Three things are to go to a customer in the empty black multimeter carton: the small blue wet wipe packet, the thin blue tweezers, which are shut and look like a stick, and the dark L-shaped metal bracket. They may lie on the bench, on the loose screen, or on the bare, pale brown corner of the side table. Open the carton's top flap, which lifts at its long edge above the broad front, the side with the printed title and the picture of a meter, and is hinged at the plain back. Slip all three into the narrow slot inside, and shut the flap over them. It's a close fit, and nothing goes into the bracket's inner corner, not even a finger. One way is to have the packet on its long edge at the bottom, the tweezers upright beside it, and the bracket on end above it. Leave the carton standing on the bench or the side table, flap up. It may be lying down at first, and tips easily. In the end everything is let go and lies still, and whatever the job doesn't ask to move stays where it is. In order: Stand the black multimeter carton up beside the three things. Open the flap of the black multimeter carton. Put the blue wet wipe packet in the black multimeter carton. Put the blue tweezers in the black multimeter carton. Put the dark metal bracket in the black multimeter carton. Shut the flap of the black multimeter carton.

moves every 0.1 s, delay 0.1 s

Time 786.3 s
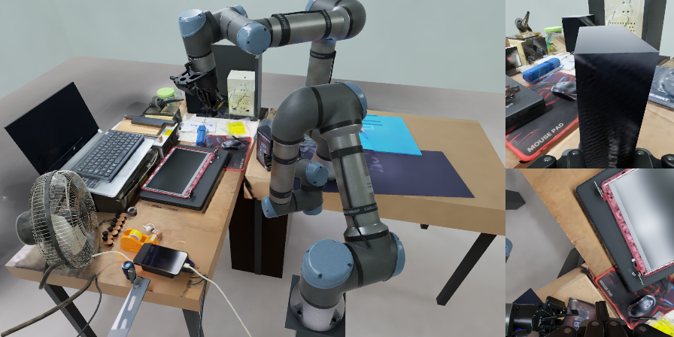C540 R467645489511599510425501566000 L514710521449534579585507552034

hold
hold
L500500499
L501500499500500500493
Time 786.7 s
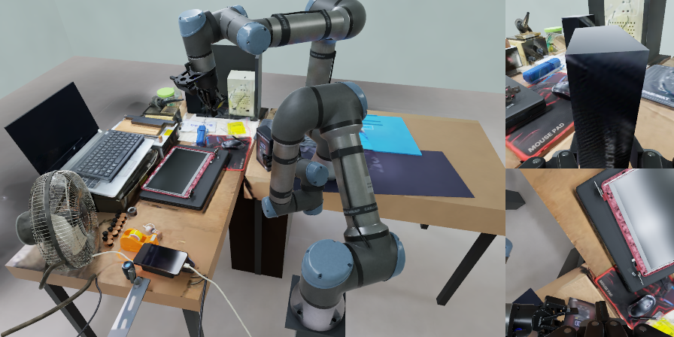C540 R467645489511599510425501566000 L514710521449534579585508551048

hold
L501499499
hold
hold
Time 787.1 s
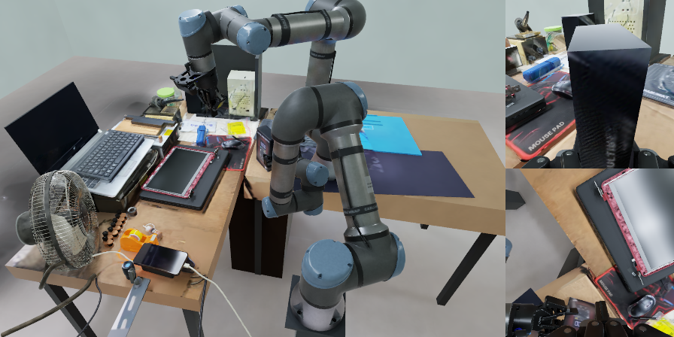C540 R467645489511599510425501566000 L514711521449534579585509551041

hold
hold
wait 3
L500499500500500500529
L500499499500500500529
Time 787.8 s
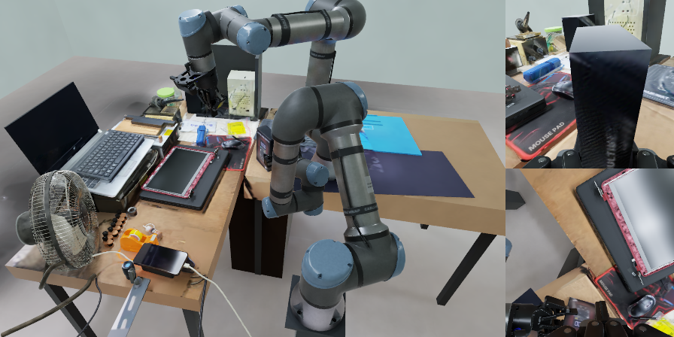C540 R467645489511599510425501566000 L514710521449534579585508552041

L501499499500500500529
L501500498500500500529
L503498495500500500516
L505497492
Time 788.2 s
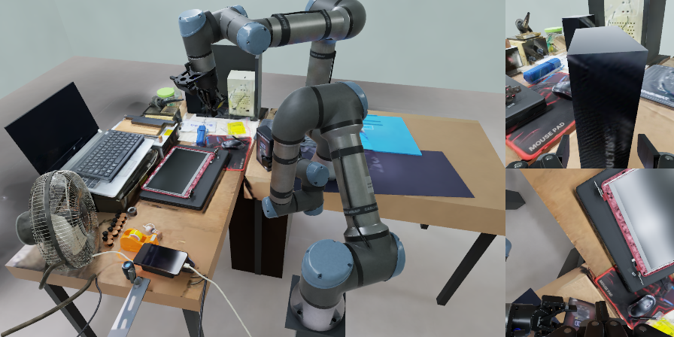C540 R467645489511599510425501566000 L514710521449534579585508551070

L511493482
L516489474
L522481464
L527475456
